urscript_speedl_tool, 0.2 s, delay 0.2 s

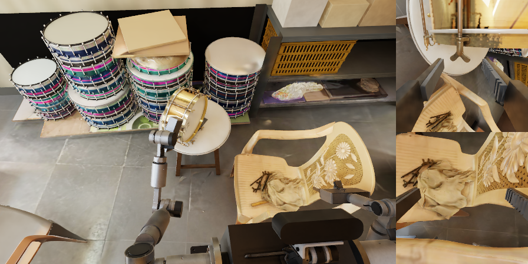R 610 1020 406, -2 83 56, 100 0 4, 92. L -82 963 689, 29 74 61, 35 -67 66, 44. Camera 1328, 1 81 58, 100 -1 0

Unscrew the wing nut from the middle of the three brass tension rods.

speedl(in_tool([0.000, 0.000, 0.000, 0.00, 0.00, 0.00]), a=5) # right
rq_move(0) # right
speedl(in_tool([-0.004, -0.002, 0.016, 0.00, 0.00, 0.00]), a=5) # left
rq_move(138) # left
